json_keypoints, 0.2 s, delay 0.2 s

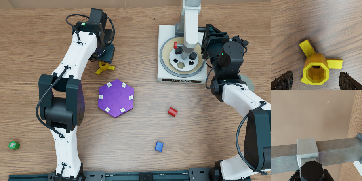R 495 -228 201, 98 10 -17, -17 1 -99, 19. L 462 160 68, 16 -5 -99, -23 -97 1, 51. Camera 26 45 903, 33 -1 -94, -3 -100 1
{"right": {"points": [377.6, -239.4, 220.7, 498.6, -228.1, 220.0, 492.2, -227.6, 181.8]}, "left": {"points": [442.2, 165.4, 186.5, 453.7, 125.1, 68.5, 470.1, 194.5, 67.9]}}

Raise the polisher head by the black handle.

{"right": {"points": [377.4, -239.9, 246.9, 497.3, -229.0, 244.8, 495.3, -228.8, 224.9]}, "left": {"points": [441.8, 166.8, 198.7, 457.2, 125.2, 81.6, 473.9, 195.4, 81.0]}}
